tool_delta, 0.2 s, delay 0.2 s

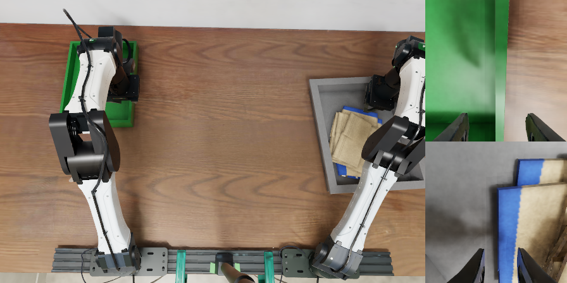R 498 844 408, -2 100 -6, -27 -6 -96, 25. L -237 820 410, 0 100 1, 100 0 2, 44. Camera 885, 2 95 32, 100 -2 0

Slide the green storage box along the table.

R498505513500500498499 L493502527500497500499
